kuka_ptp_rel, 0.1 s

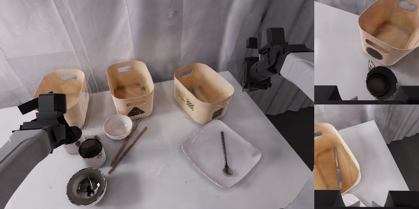R joints -13 100 93 -44 5 7, 423 -395 207, 60 -22 -77, -36 -93 -1, 21. L joints -11 99 74 -22 -26 -25, 440 263 133, 68 31 -67, 41 -91 0, 32. Camera -24 63 703, 67 -19 -72, -27 -96 0

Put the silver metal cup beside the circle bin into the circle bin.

R: PTP_REL {A1 -1.56, A2 -2.34, A3 -1.88, A4 -0.08, A5 -0.39, A6 -0.51}
R: GRIP(21.2)
L: PTP_REL {A1 -0.03, A2 -0.11, A3 -0.04, A4 -0.08, A5 -0.02, A6 -0.03}
L: GRIP(31.7)
